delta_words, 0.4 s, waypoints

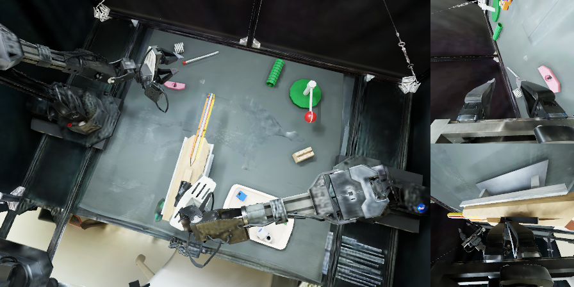R -86 797 82, -22 85 48, -59 27 -76, 0. L -123 813 481, 82 45 36, -35 89 -31, 49. Camera 936, 0 97 25, 100 0 0

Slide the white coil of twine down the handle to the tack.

R right 0 L left 10 down 12 away 47 tipnear 19 ccw 19 tipleft 4 open 2
